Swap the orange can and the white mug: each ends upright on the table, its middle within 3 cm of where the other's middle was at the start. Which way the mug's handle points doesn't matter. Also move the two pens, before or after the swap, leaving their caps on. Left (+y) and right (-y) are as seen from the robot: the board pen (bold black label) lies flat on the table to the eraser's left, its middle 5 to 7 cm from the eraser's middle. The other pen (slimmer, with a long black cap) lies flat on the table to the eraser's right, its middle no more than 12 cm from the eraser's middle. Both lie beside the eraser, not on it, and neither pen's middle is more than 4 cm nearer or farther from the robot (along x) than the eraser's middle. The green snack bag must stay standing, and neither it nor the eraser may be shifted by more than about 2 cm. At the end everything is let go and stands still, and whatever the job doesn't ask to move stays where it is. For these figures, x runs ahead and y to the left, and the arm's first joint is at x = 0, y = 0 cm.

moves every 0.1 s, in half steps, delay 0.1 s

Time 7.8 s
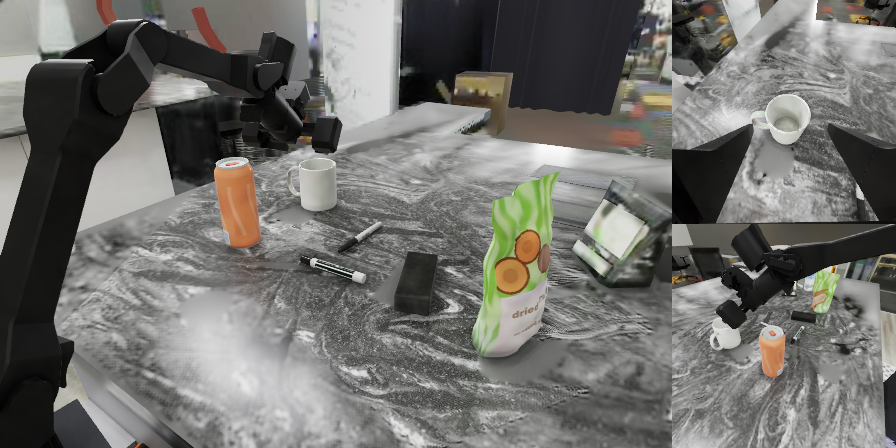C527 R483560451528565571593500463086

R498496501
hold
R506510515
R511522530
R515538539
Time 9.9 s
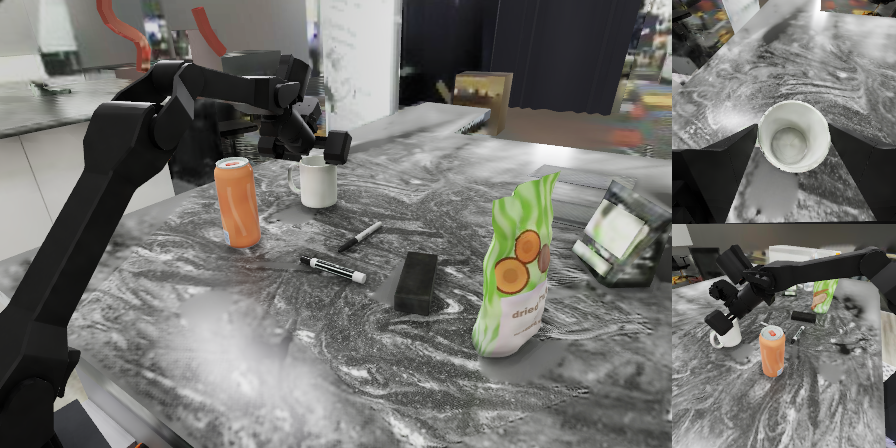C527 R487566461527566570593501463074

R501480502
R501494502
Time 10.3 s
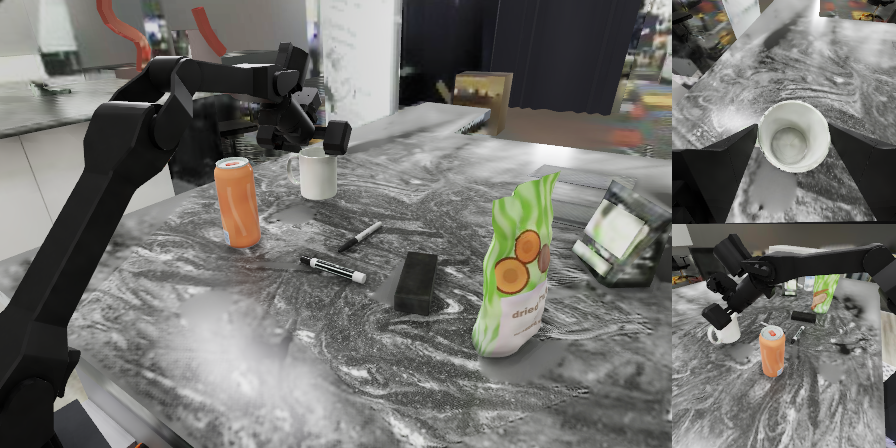C527 R488565462528566570593501463074

R500492500
R498496501
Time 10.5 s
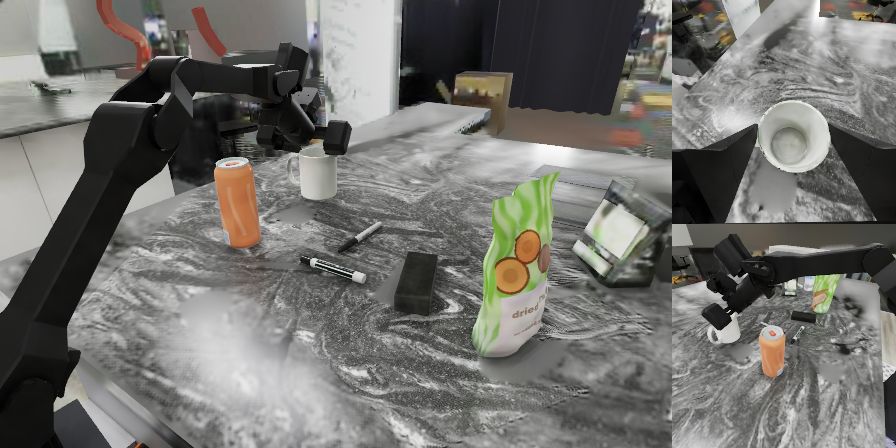C527 R488564462528566570593501463074

R500496500
hold
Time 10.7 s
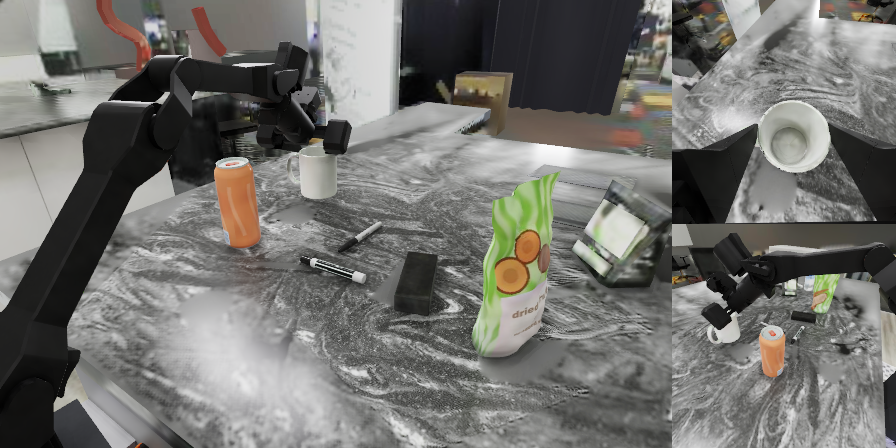C527 R488564462528565570593501463074

hold
R502488489
R503472480
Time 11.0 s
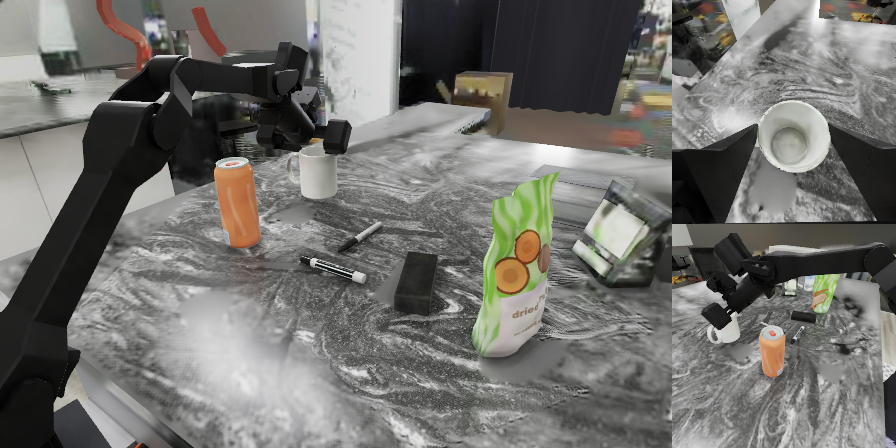C527 R487563461528566570593500463074

R506448461
R512434446500498500490
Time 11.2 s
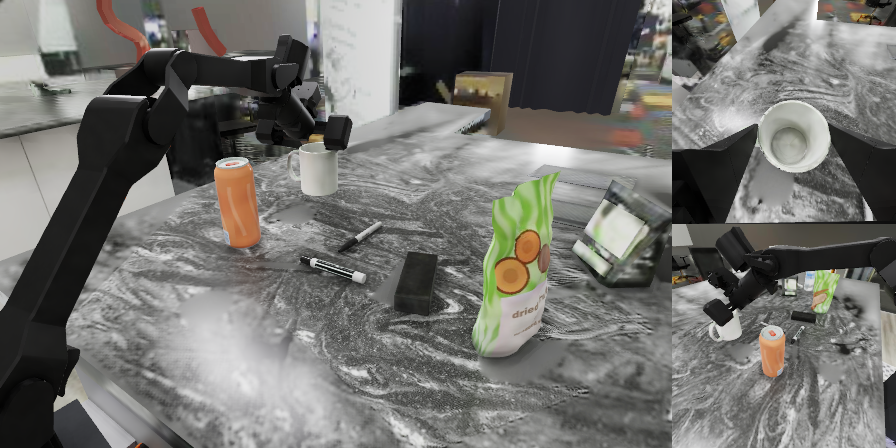C527 R488559458528565570593500462074

R512418431500496500490
R513412422499494498490
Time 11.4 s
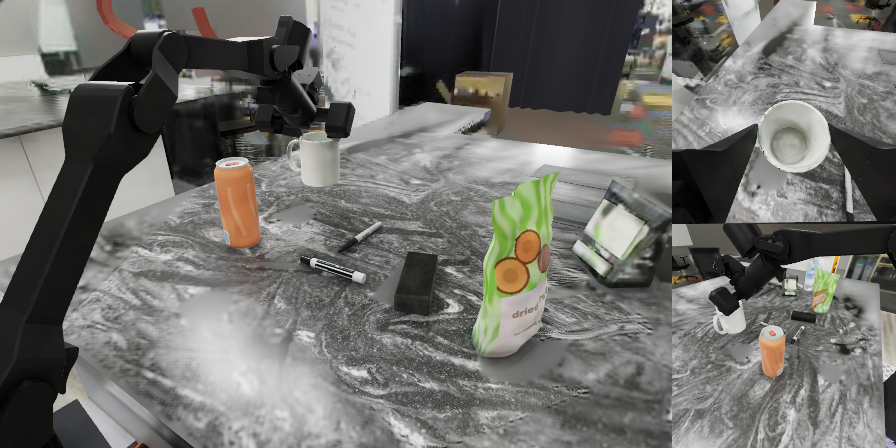C527 R490550452527565571593501464074

R506410416499494498490
R508412414500494500490
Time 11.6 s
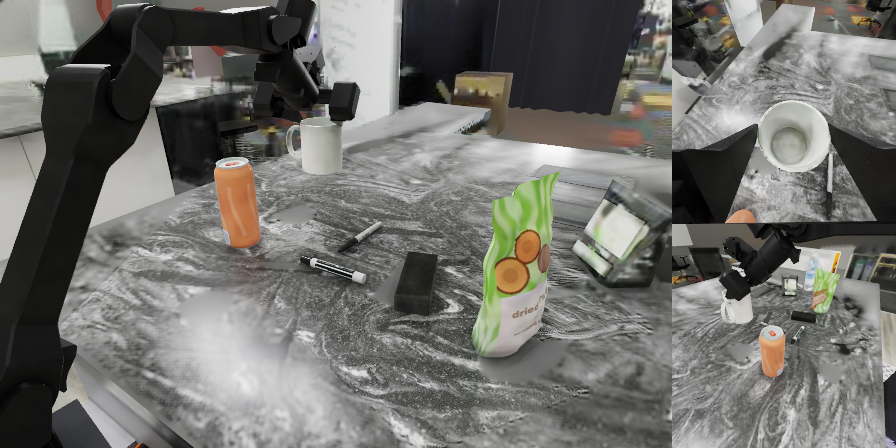C527 R491540443526565571594500466074

R500420410500494500490
R494424406500494500490
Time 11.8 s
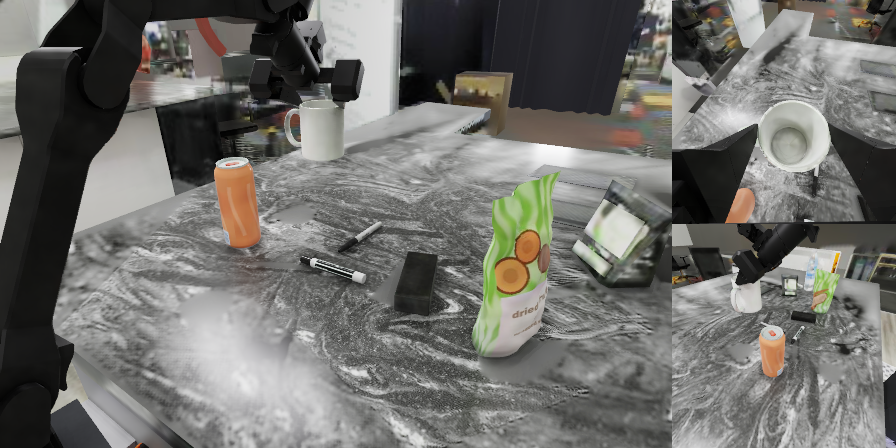C527 R492531435524565572594501467074

R482438404498494501490
R473450401498492501490
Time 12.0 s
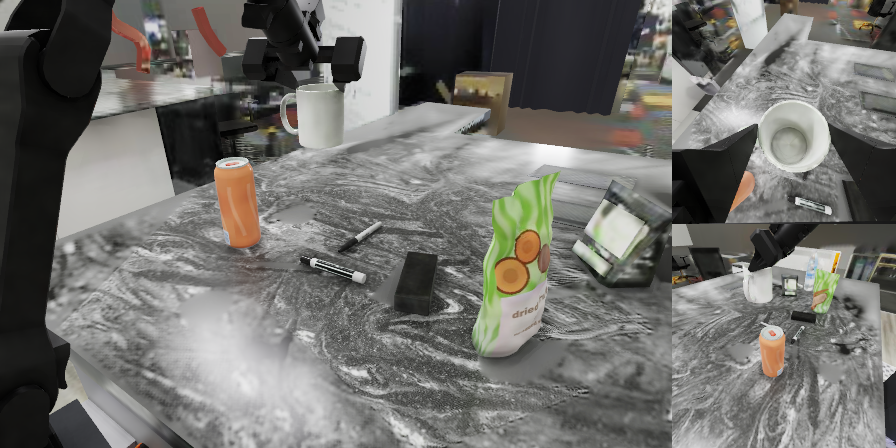C527 R491524425523565573595501469074

R460482408498494501490
R451502416500494500490
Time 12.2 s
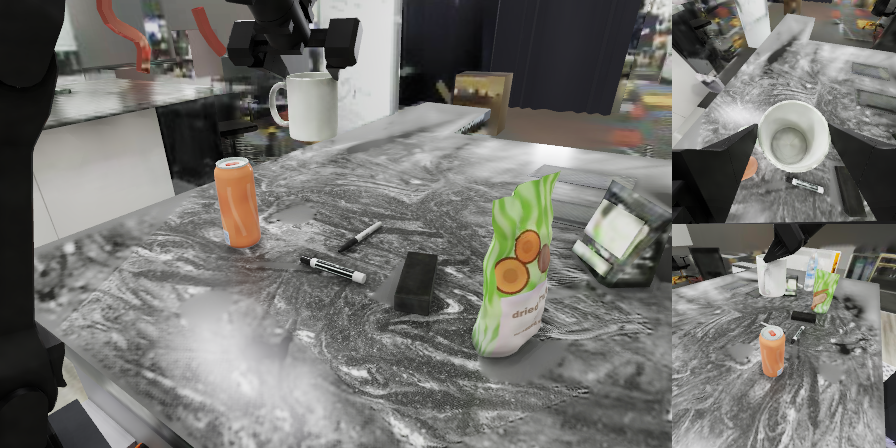C527 R487520415521565573596501471074

R436534428500494500490
R426558436498494501490
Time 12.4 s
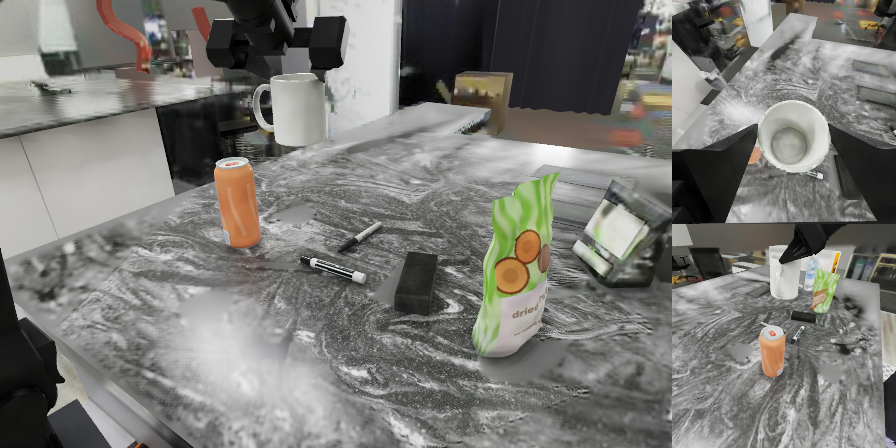C527 R481522407520565573596501473074

R421578451498492501490
R422588459500494500490
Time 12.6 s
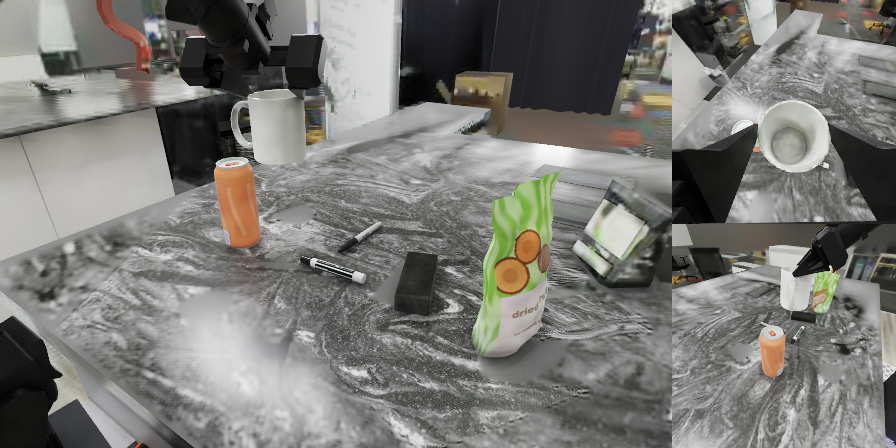C527 R473529402518565573597501476074

R424594469500494500490
R424598476500494500490
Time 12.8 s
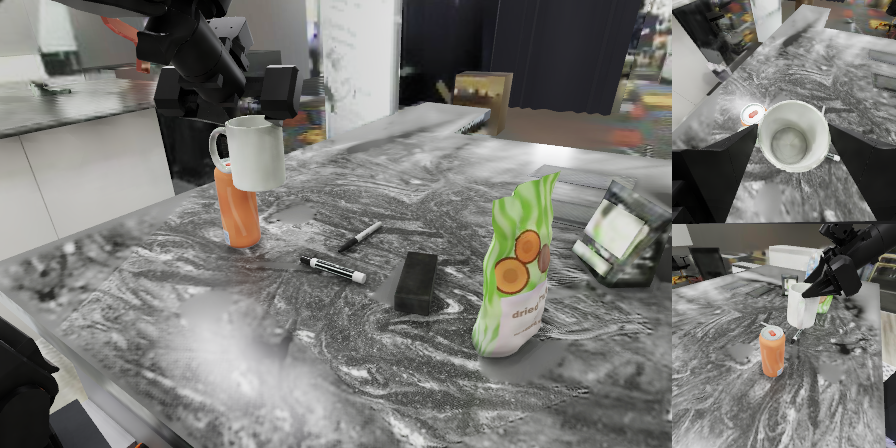C527 R465538398516565574598500478074

R426598481
R428602485501496502490
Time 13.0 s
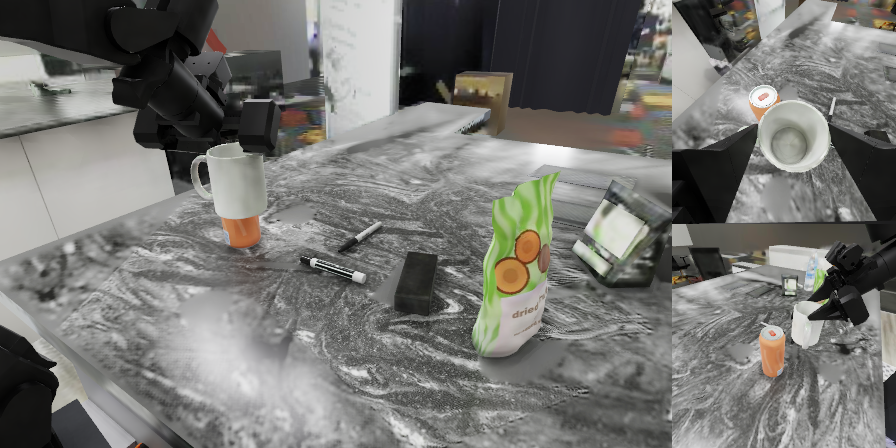C527 R457548396515565574598500480074

R436596488
R446588488501496502490
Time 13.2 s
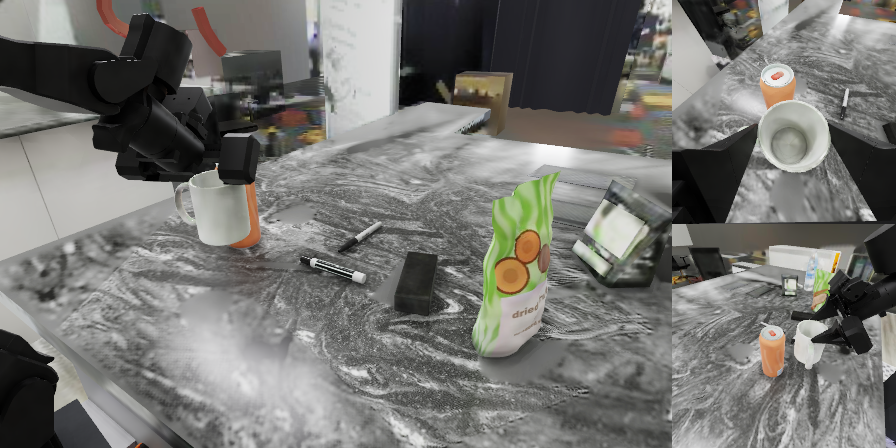C527 R450558394514565575598500482074

R459568494
R471554496
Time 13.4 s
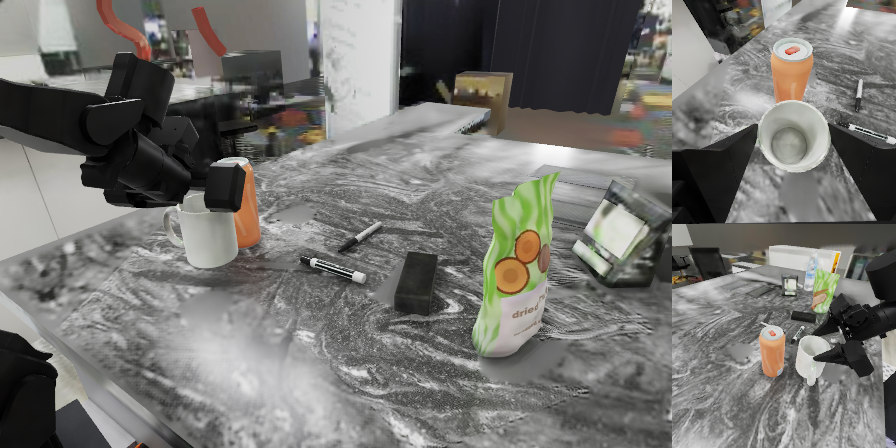C527 R445565393513565575599500483074

R482536498
R490528497
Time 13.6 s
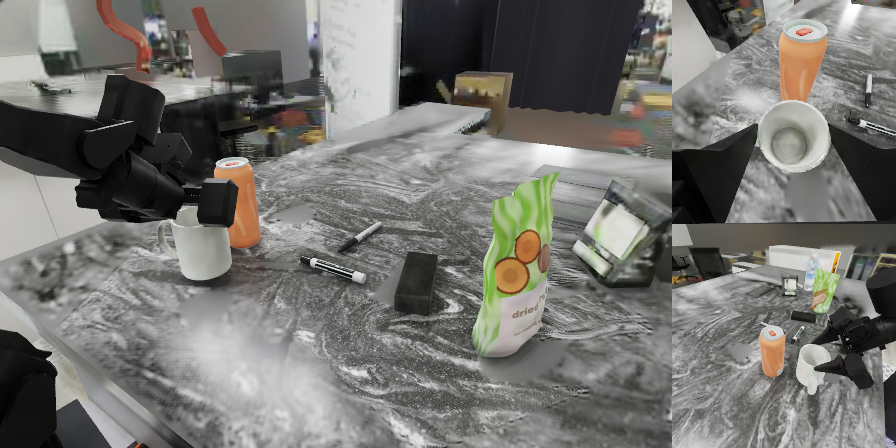C527 R443569393513565575599500483074

R495520498
R497516499
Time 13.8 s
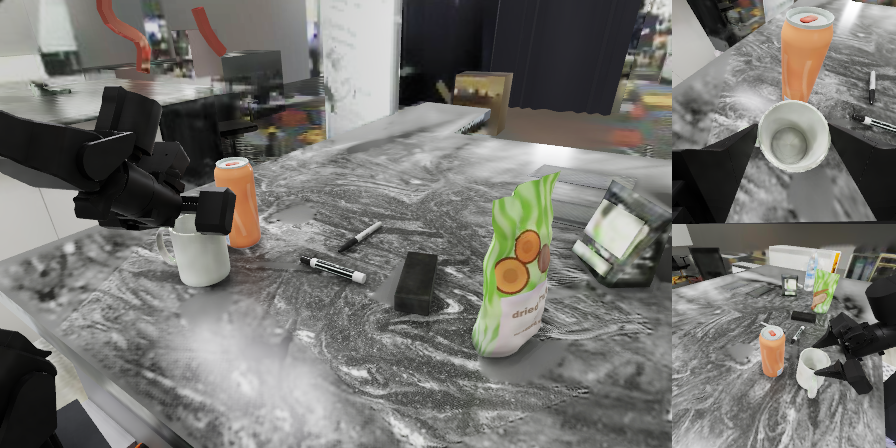C527 R443571393513565575599500483074

R500508500
R500504500
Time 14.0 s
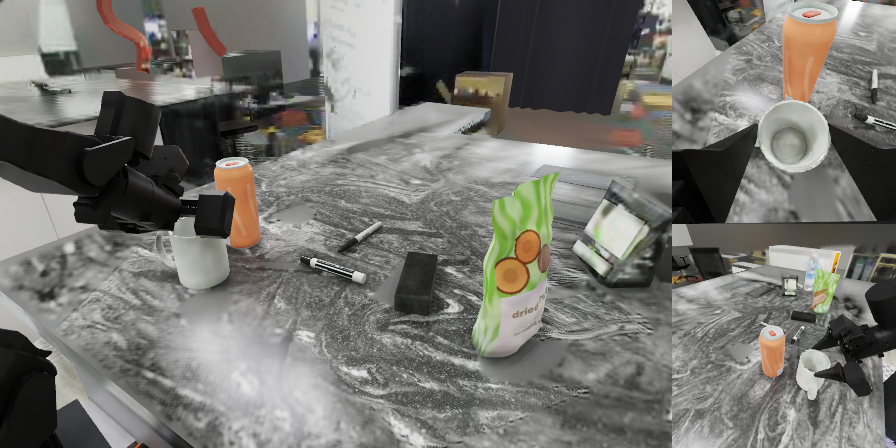C527 R443571393513564576599500483074

R499506498
R499504498
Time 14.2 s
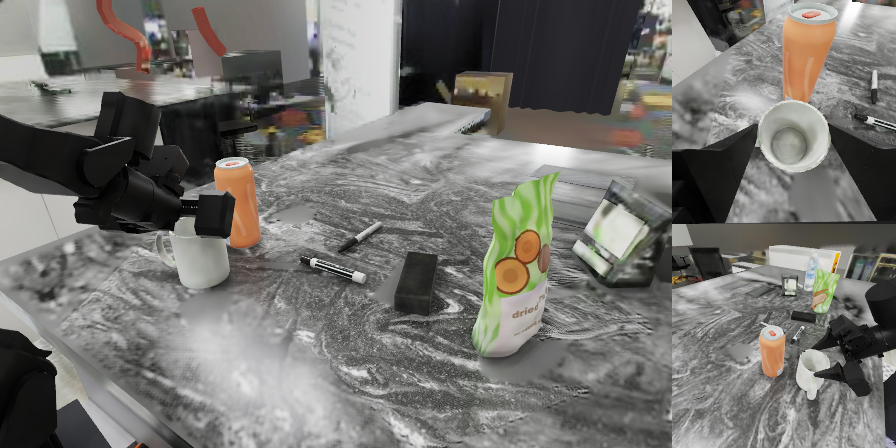C527 R443571393513564576599500483074

R500504500
R500506500
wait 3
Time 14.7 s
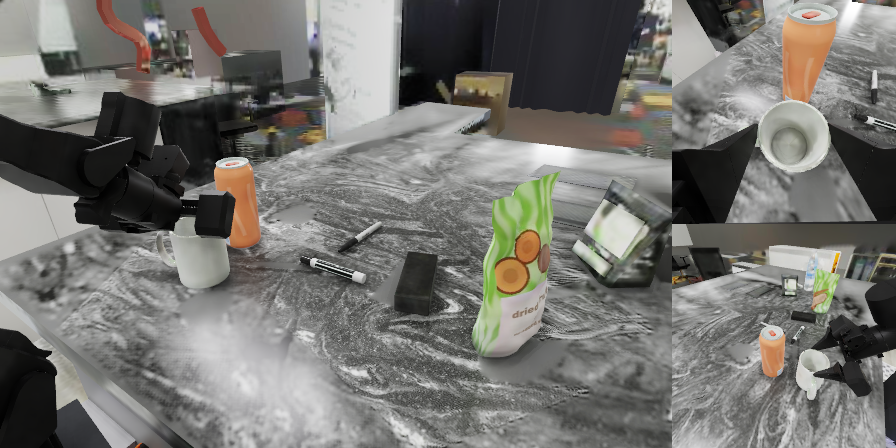C527 R443571393513564576599500483074

R499500498498500501514
R499498498498500501512
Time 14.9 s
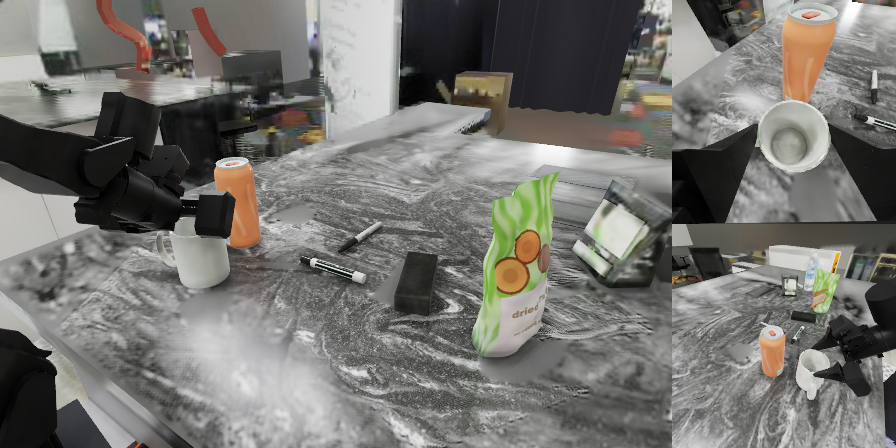C527 R443571393513564576598500483074

R500476500500500500512
R500458500
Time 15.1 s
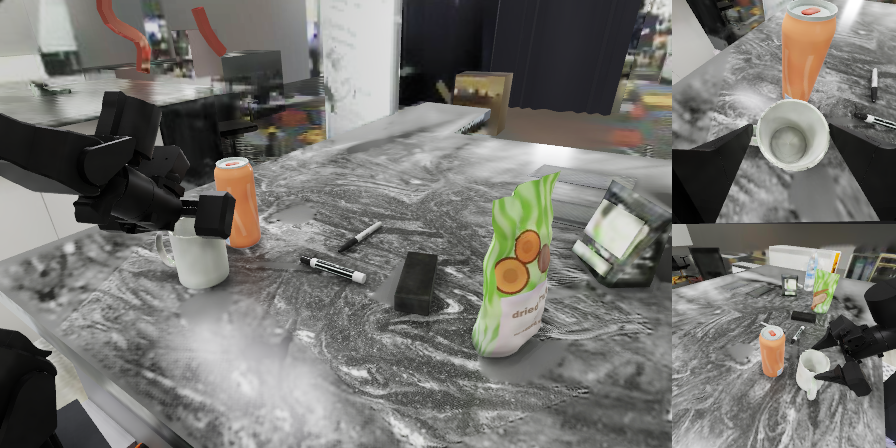C527 R443570393513565575598500483085

R505432509
R509424514502502499500
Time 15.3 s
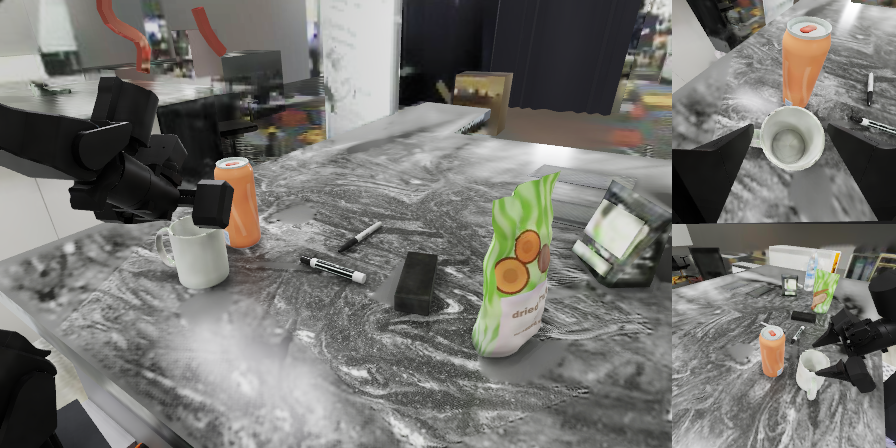C527 R443564393513565575598500482085

R527416541506508498500
R541420563506510498500
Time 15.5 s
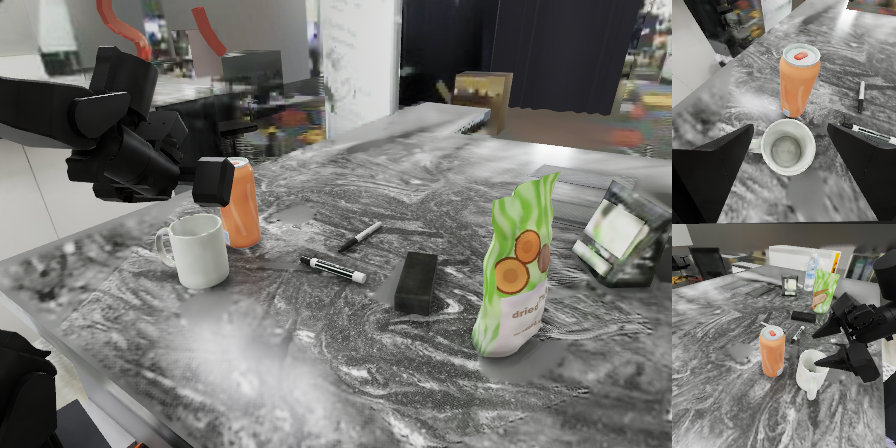C527 R445556397514564576598500481085

R540452564504508499500
R526484552503506501500
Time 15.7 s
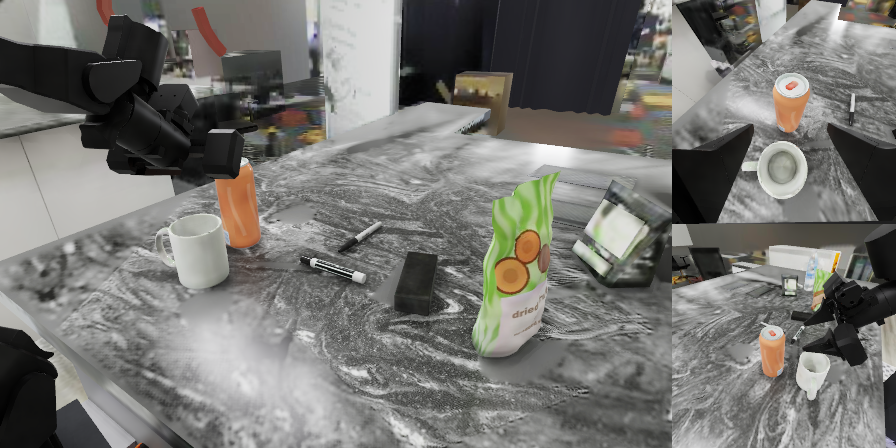C527 R450550404518562576597500477085

R511504528
R504498509
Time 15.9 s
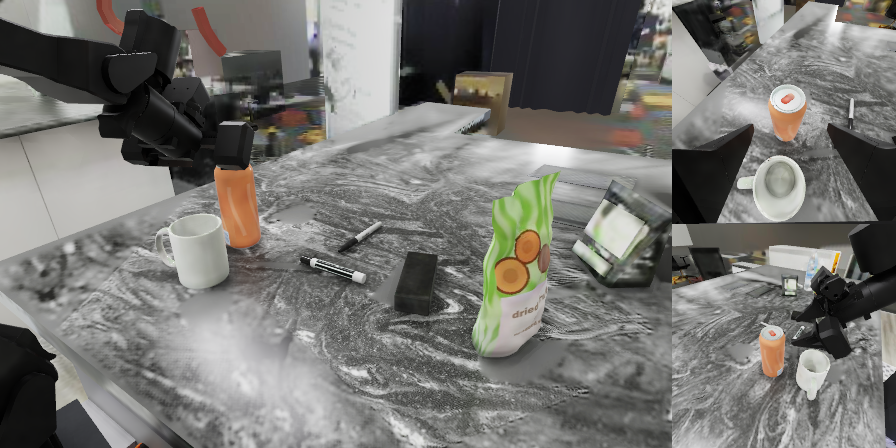C527 R451551407518563576597501476085

hold
hold
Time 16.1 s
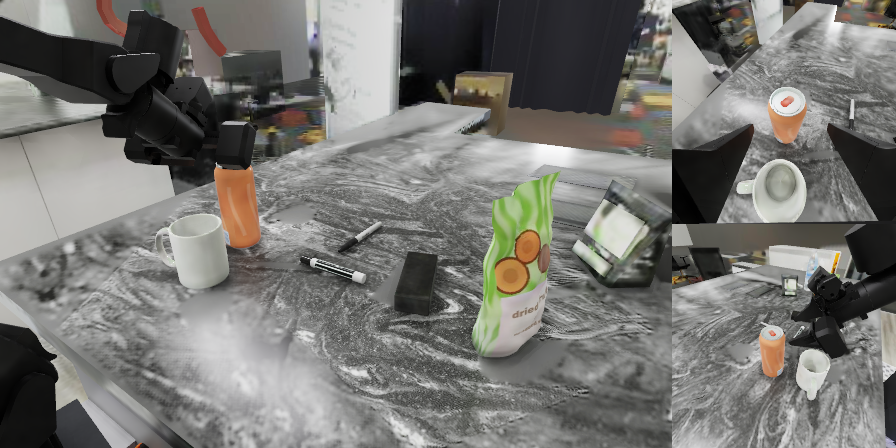C527 R451551407518563576597501476085

R503514518
R507528534502498499500
R510546548
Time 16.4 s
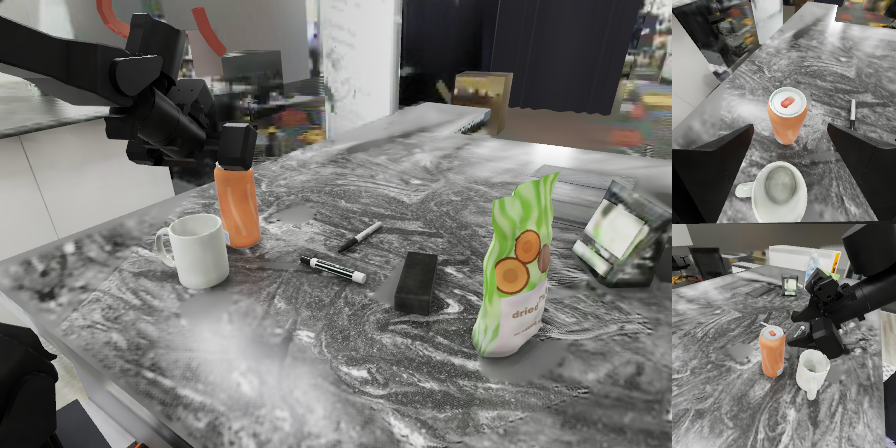C527 R451553409518562576597501476085

R511554556
R510546548
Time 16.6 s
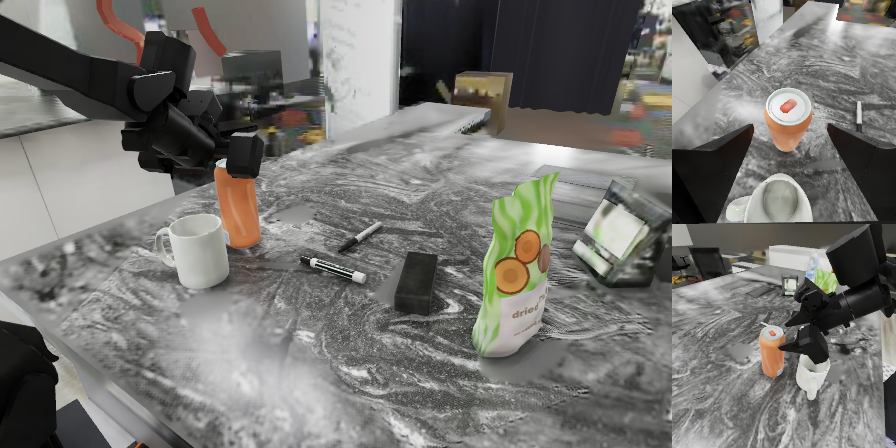C527 R453560415518562576597501476085

R507532536
R507518523
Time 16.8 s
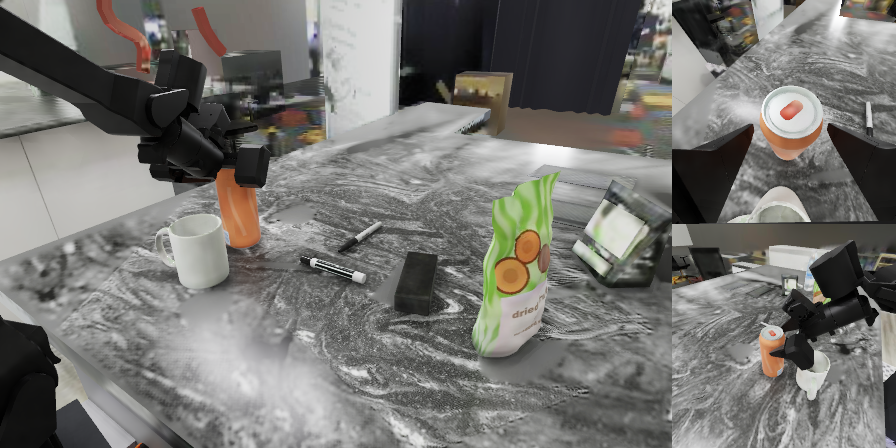C527 R453563419518562576597501476085

R505514518
R503508507501500497460
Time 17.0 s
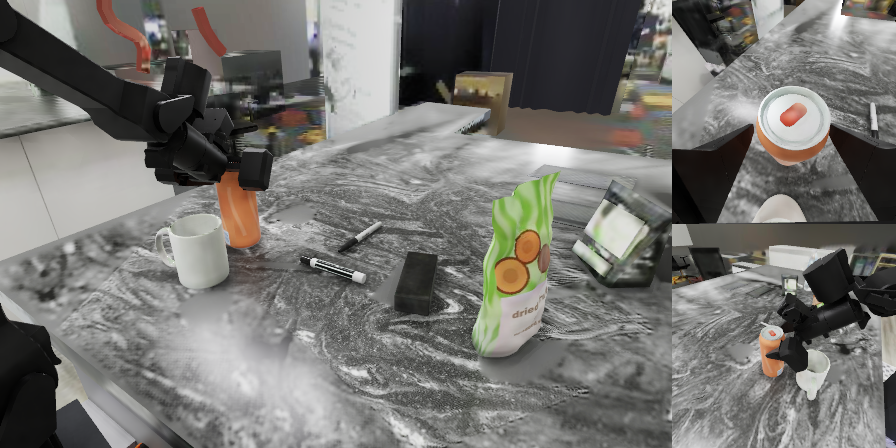C527 R454565421518562576597501476085

R500500504502500499460
R500498500500500500460
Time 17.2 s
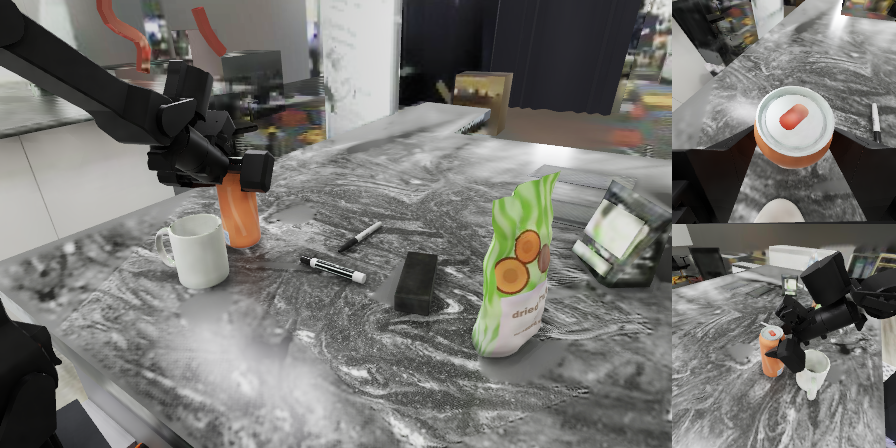C527 R454565421518562576597501476061

R501498502500500500460
R501500502500500500460
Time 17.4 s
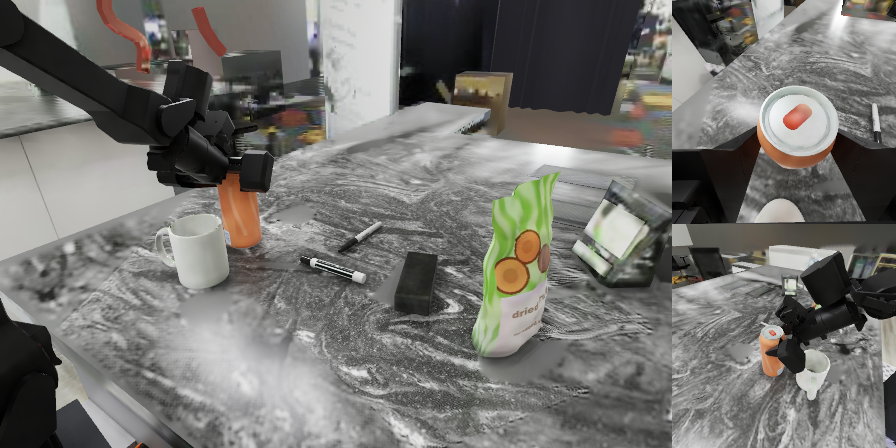C527 R454565421518562576597501476061

R500500500500500500460
R500488500
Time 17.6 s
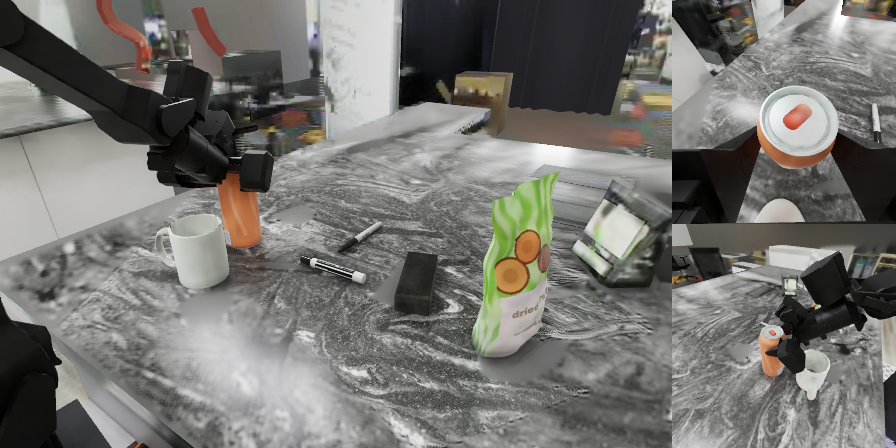C527 R454565421518562576597501476061

R500478500
R500458500
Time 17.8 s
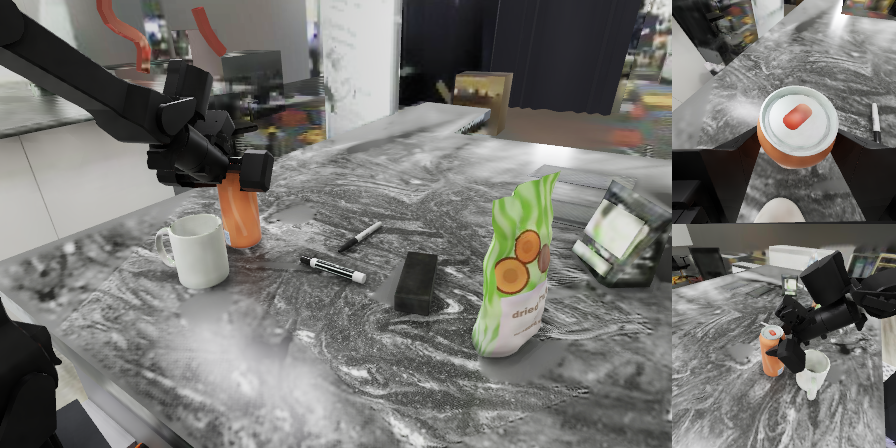C527 R454564421518563575597501476061

R500448500
R499464498
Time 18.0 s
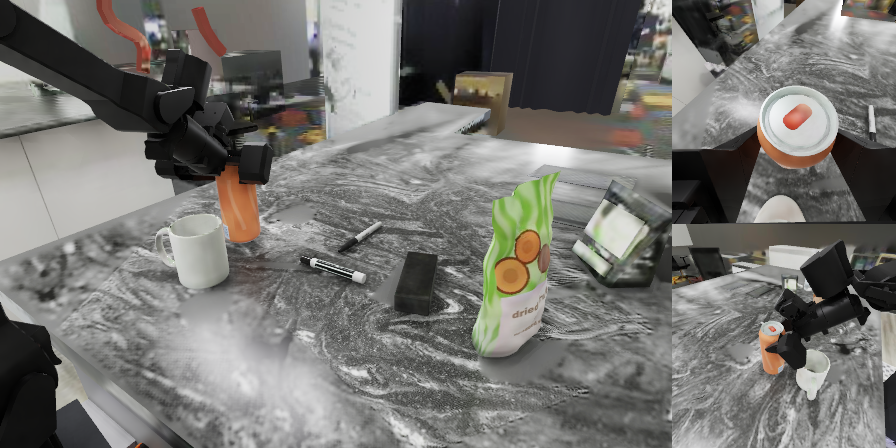C527 R454559421518563576597501476061

R500484500
R500496500
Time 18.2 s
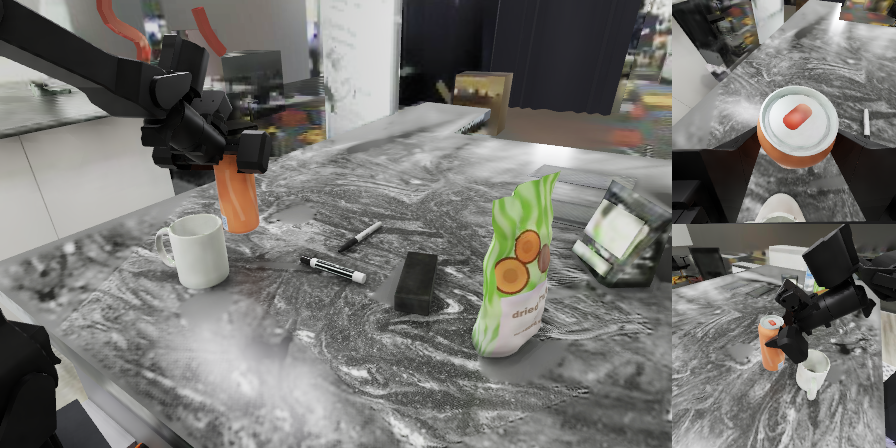C527 R454558421518563576597501476061

hold
R511494513
R521488526
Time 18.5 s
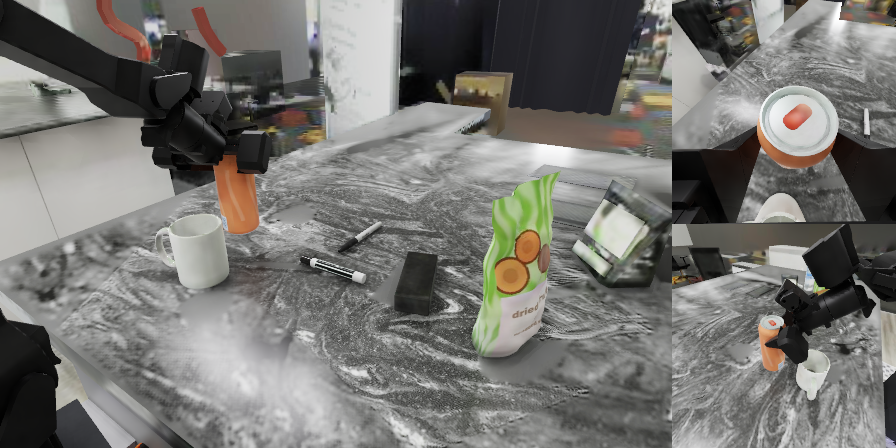C527 R454558422518563576597500476061

R538484550502504499490
R549488567502506499490
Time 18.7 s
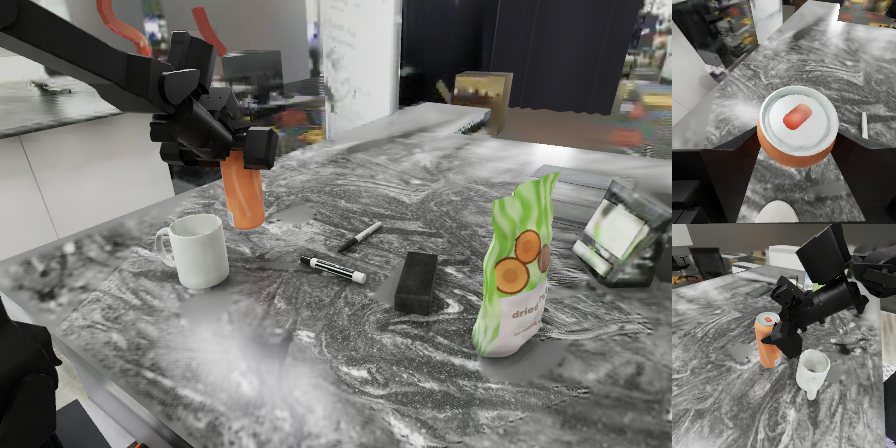C527 R457557425519563576597500475061

R562490583502508499490
R572492592502510499490
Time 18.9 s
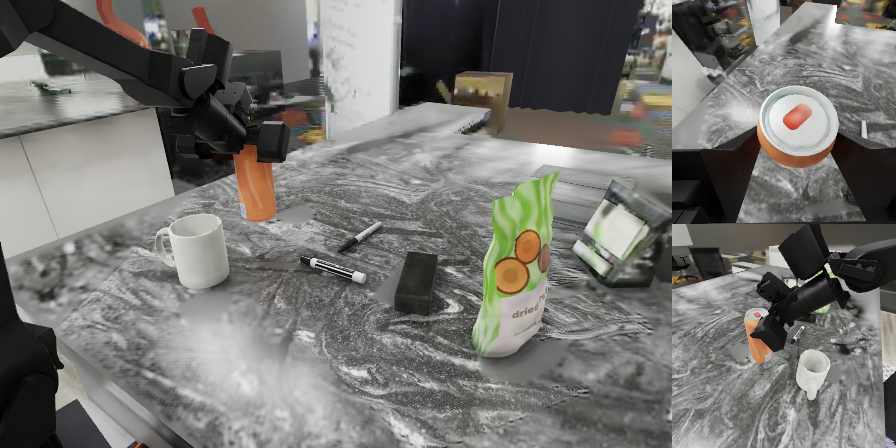C527 R464556434521562575596500473061

R571498597502510499490
R571502597502510499490
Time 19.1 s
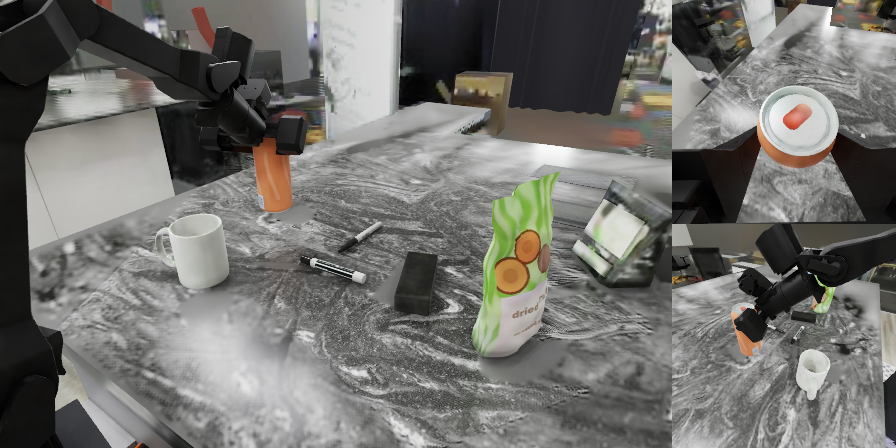C527 R471557444524562575595500470061

R565510584500508500490
R558514574500506500490
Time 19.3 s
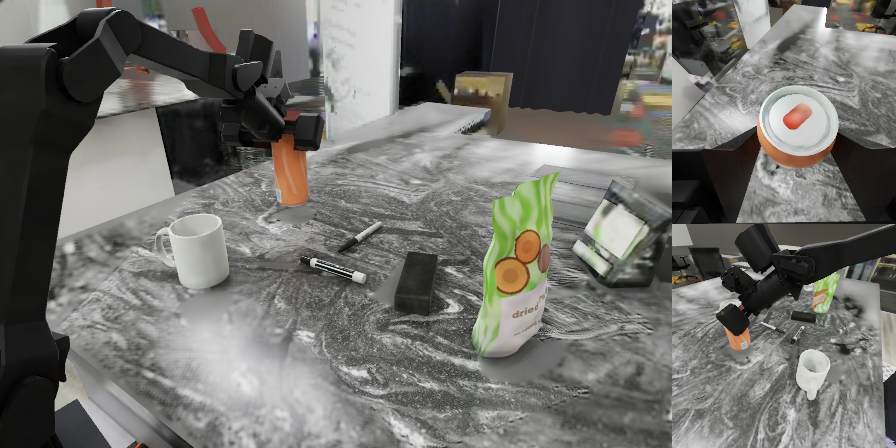C527 R478558453526562574594500467061

R540518555
R530520538502504499490
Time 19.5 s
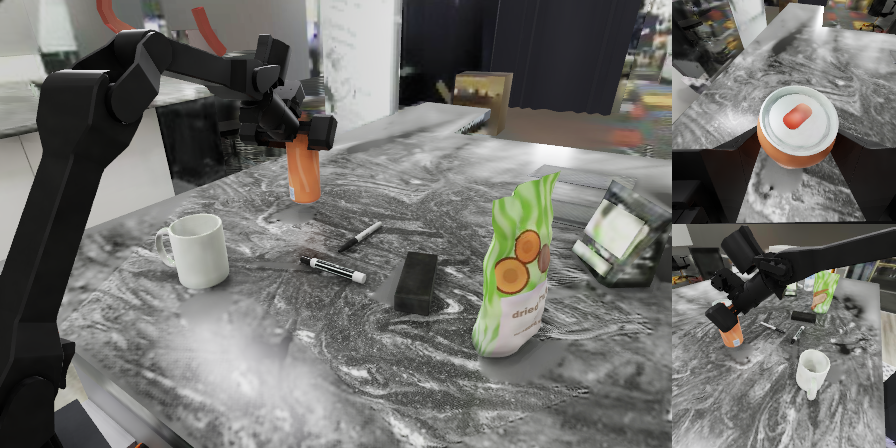C527 R483561459527563573594500465061

R517516523
R511518513
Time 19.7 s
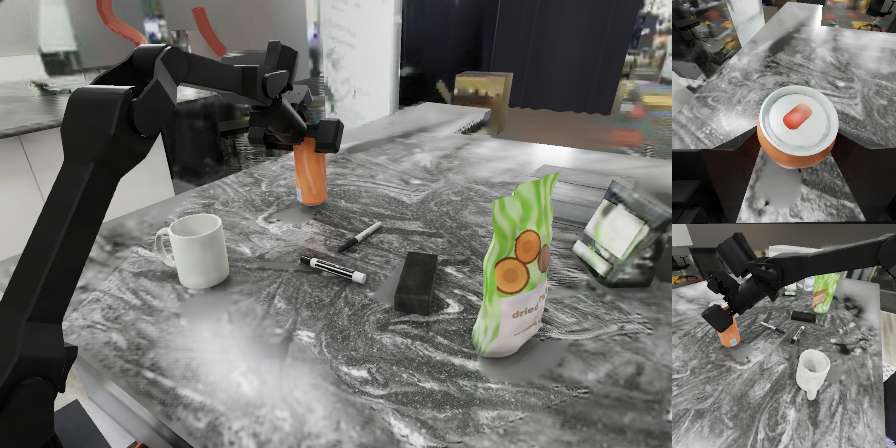C527 R485564461528562573593500464061

R505512507
R501508504
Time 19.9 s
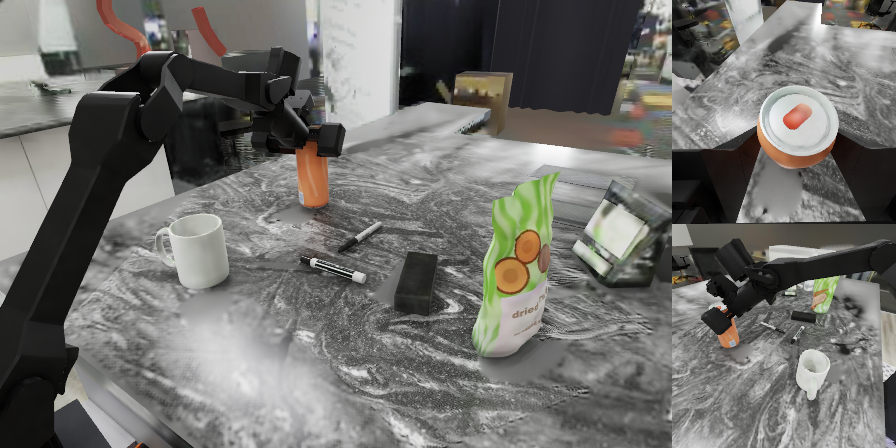C527 R485565462528562573593500464061

R499504503
hold
